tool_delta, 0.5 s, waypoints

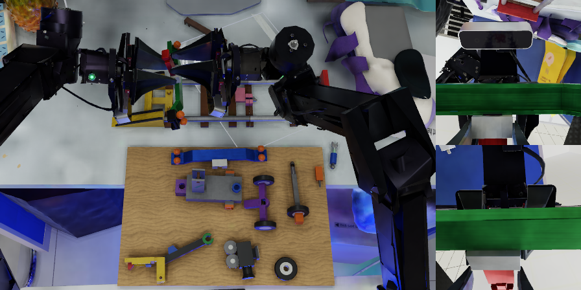R -61 663 412, -100 -8 -6, 8 -23 -97, 29. L -73 682 404, 97 23 3, -8 22 97, 28. Camera 855, 1 93 37, 100 -1 0

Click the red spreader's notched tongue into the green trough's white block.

R489501428512496498501 L516510494498516517472
